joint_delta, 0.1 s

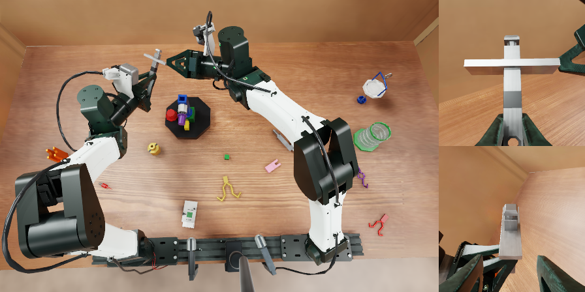R joints 29 125 99 10 -42 43, 484 139 245, 31 93 -21, 51 -35 -79, 41. L joints 8 99 46 43 41 3, 467 215 207, 84 -52 -13, -52 -85 5, 13. Camera 61 25 785, 32 0 -95, -2 -100 -1

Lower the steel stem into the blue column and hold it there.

R509517525490512503501 L500500500500500500487
